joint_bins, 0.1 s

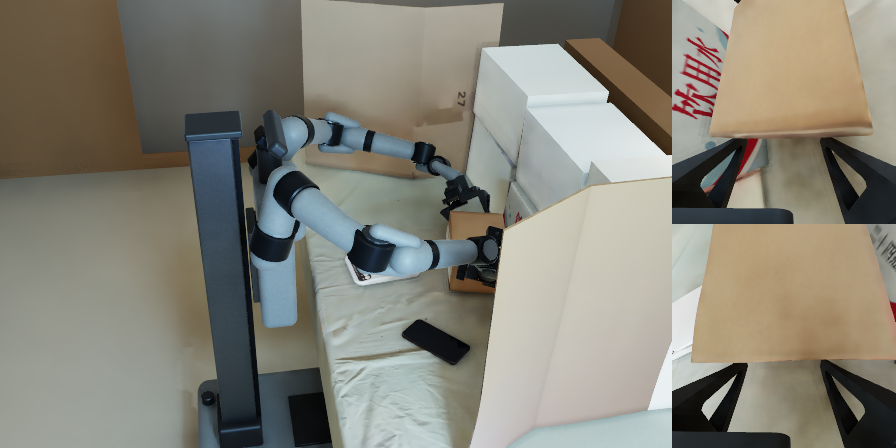R joints -73 51 -72 -82 51 22 -60, 533 -140 66, 1 66 -75, 94 -27 -22, 90. L joints -48 48 -45 -90 8 -15 -54, 588 84 73, 22 -72 -66, -83 22 -52, 89. Torso joints 440. Base. Camera -60 -1545 1242, 13 81 -56, 99 -16 0

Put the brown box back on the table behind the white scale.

128 128 128 128 128 128 128 255 128 128 128 128 128 128 128 255 128 128 128 128
